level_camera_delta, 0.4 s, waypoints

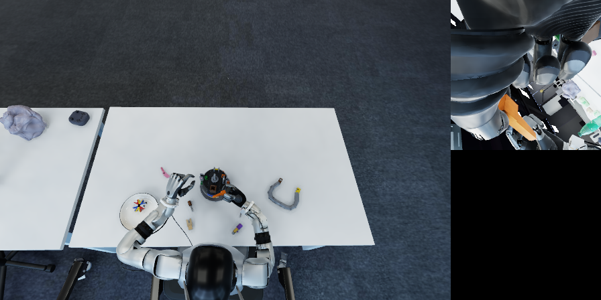R 13 904 291, -48 -88 3, -40 25 88, 15, tips -41 78 127, -39 107 127, -32 75 77, -47 78 73, -57 81 60. L -110 859 329, 91 17 37, -7 -83 56, 16, tips 14 81 129, 12 111 128, 14 81 76, 29 84 75, 42 84 66. Camera 1121, 2 88 48, 100 -2 0

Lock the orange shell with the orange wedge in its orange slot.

R519508543519512436485t500500500i500500500 L412481538471478464505t500500500i500500500l500500500
